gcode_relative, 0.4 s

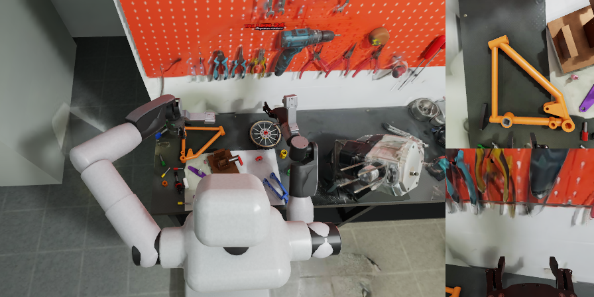R 572 -215 241, 96 15 -25, 15 -99 -2, 70. L 528 180 108, 21 -5 -98, -98 0 -21, 27. Camera -117 42 1152, 47 -3 -88, -5 -100 1

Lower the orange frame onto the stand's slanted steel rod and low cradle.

T2 G91 G1 X32.7 Y-31.1 Z-22.7 A2.3 B-4.2 C-0.7 S26.4
